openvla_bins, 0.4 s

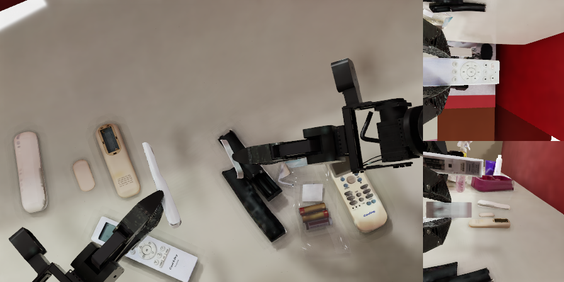R 48 29 1065, -91 15 39, 40 4 92, 24. L -76 89 1002, 67 -72 20, 0 -27 -96, 40. Camera 1181, 0 -27 -96

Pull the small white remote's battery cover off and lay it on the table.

150 99 156 157 176 110 35 128 128 128 128 128 128 0
